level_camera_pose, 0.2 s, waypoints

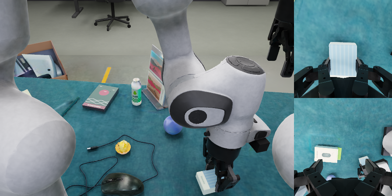R 317 261 493, 1 100 -6, -10 -5 -99, 85. L 176 518 362, 0 100 -1, 23 -1 -97, 46. Camera 566, 0 59 81, 100 0 0
R579565373501600494490495401085 L544630341500600499523499403046

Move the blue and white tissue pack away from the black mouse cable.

L545632340500600501522500402006
